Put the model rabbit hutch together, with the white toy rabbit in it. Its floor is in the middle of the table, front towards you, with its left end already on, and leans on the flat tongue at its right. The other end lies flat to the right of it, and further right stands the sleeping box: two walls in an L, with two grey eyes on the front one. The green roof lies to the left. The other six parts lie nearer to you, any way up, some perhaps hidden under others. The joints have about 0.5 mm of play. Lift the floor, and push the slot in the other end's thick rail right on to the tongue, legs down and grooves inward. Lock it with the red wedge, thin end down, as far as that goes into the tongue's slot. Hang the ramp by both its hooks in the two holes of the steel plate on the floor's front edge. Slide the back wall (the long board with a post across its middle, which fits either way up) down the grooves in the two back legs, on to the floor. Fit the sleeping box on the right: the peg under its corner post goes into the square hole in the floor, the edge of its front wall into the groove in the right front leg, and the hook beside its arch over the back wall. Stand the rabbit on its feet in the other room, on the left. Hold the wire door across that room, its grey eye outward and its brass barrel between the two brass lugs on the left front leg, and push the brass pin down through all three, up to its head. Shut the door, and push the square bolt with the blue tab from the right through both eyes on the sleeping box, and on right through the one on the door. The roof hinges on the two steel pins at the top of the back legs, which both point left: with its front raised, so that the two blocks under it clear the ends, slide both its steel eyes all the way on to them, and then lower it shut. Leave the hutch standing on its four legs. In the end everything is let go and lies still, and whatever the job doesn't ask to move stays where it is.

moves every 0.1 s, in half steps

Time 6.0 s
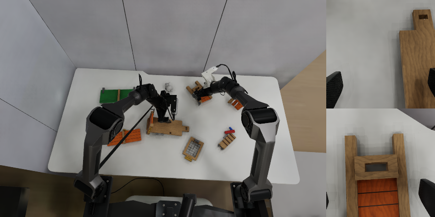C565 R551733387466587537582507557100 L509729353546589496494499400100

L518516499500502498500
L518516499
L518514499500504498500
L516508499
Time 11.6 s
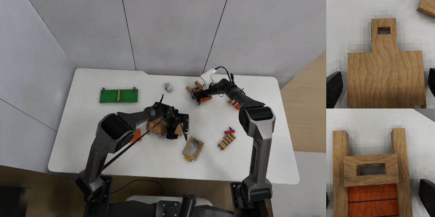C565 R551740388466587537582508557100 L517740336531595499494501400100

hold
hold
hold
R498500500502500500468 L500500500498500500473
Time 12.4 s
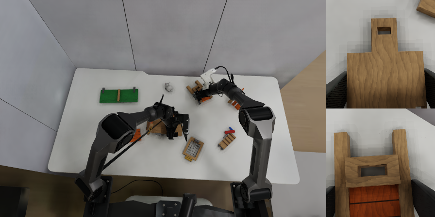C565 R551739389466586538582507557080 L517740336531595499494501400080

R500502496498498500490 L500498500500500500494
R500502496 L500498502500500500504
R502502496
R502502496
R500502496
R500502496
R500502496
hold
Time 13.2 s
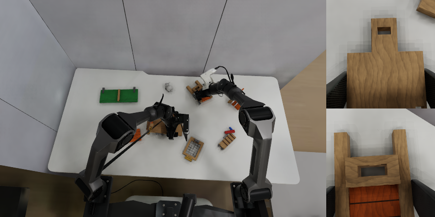C565 R551739389466586538582507557080 L517740336531595498494500400080

hold
hold
hold
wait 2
R502470500 L498492500500500494490
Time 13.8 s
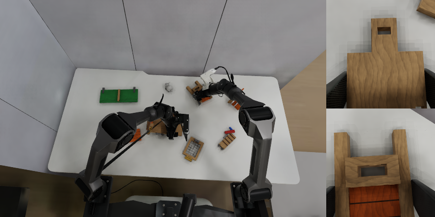C565 R550740388466586537581507558080 L517740336531595498493500400080

R500440498500504500490 L496484500499500486490
R500440500 L496486498499500488490
R494444494496514510490 L496480498499500482490
R487454487491524516490 L492476500499498478490
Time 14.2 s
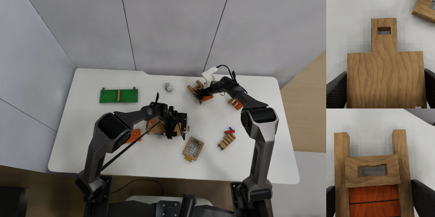C565 R551734386467587535583509555080 L517738335537593497493500400080

R483464475483532523490 L492470498499500474490
R479466471479536527490 L492468498499498472490
R477466471479538527490 L494478498499498482490
R477466471479538527490 L496488498500498490490
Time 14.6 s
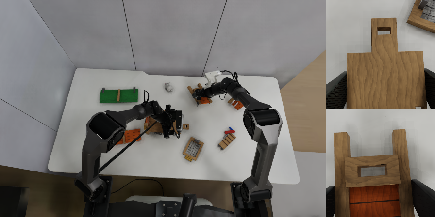C565 R549731380462588530590527534080 L516733336550586496493500400080

R477466471477538525490 L498496498
R477466471477536525490
R477466471477536525490
R477468471477536525490
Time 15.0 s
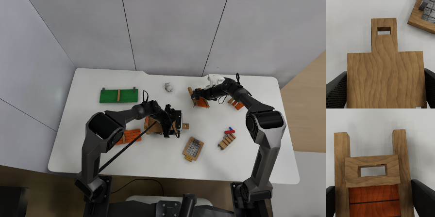C565 R546728374458587525591541510080 L516732336551586497494500400080

R477468471477538523490
R477468469477538523490
R477466469475538523490
R477466469475536523490
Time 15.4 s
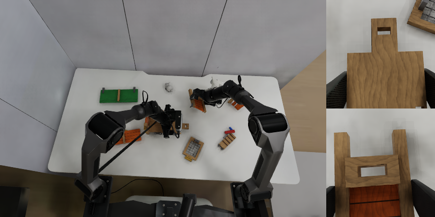C565 R544725368454586522585550484080 L515732336551586497493500400080

R478468469473536523490
R480470467473536521490
R480474467473536521490
R482474467473536521490
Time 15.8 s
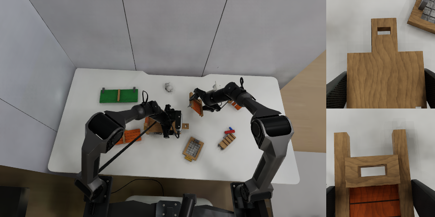C565 R542723362449584517574553459080 L515732336551586497494501400080

R484478467471534519490
R486480467471534519490
R488482467469534518490
R490484466469536518490
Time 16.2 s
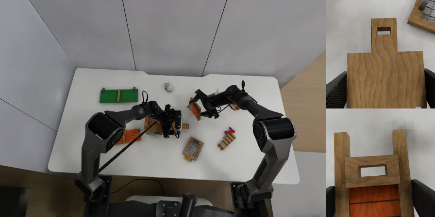C565 R540722355445583512560549437080 L515732336551586497494501400080

R492486466467536518490
R496488466467534516490
R498490468467534516490
R498490468467534514490
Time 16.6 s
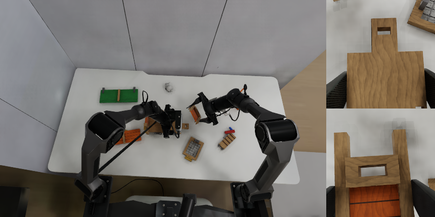C565 R540722348441581506543538418080 L515732336551586497494500400080

R496490466465534514490
R496488466465534514490
R496488466465534514490
R496486466465534514490
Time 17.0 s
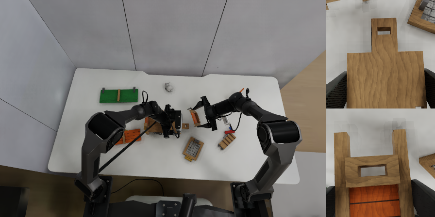C565 R540723341438578501526521406080 L515732336551586497494500400080

R496486468465534514490
R495486470465532514490
R495486480476524509490
R490492490484516507490
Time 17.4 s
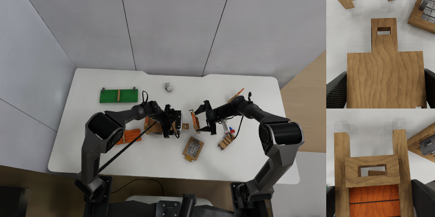C565 R540723336434575497510505401080 L515732336551586497494500400080

R484496497490512506490
R482498499492510506490
R482502497492510504490
R480504497492508504490
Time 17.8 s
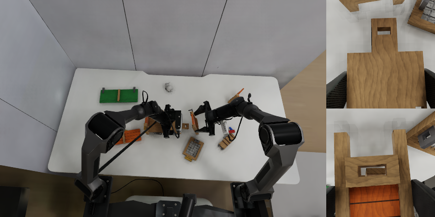C565 R538722335433574497506501400080 L515732336551586497494500400080

R480508497492508504490
R484508501494508502490
R488506503496506502490
R492504504
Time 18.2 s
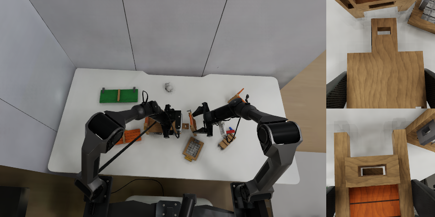C565 R536723335432573496504498400080 L515732336551586497494500400080

R494502504
R496502504
R496502504
R496502504
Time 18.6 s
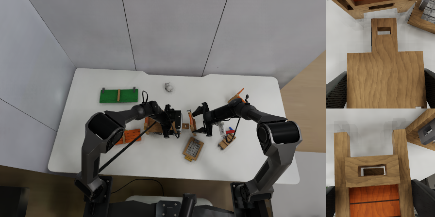C565 R536723335432573496503498400080 L515732336551586497494500400080

hold
hold
hold
hold
R498500500502502500490
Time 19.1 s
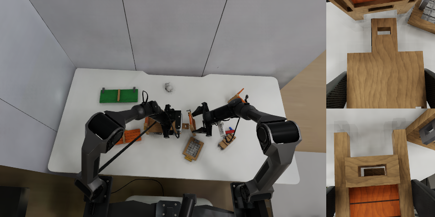C565 R535724335431573497502498400080 L515732336551586497494500400080

R496498500
R494500500
R492500500
R490498500
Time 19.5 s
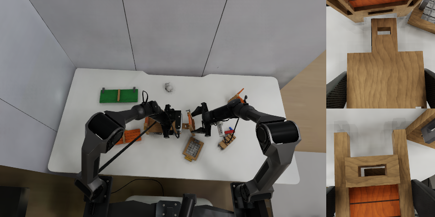C565 R534724335431573498501498400080 L515732336551586497494500400080

R490498500
R492498500
R494500502
R494500502
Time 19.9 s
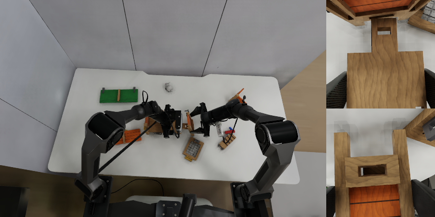C565 R533724335431573497502498400080 L515732336551586497494500400080

R494500502
R496500500
R498502496
R500504496
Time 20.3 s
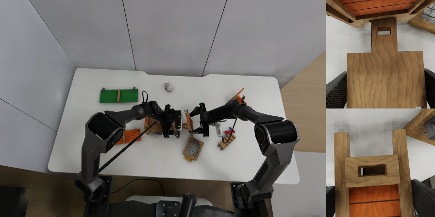C565 R532724335431573498501498400080 L515732336551586497494500400080

R500504494
R500504494
R500504496
R498502496
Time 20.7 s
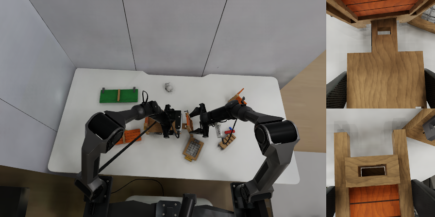C565 R532725334431573498500498400080 L515733336551586497494500400080

R496502498
R498502498
hold
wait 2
R502502498500502506490
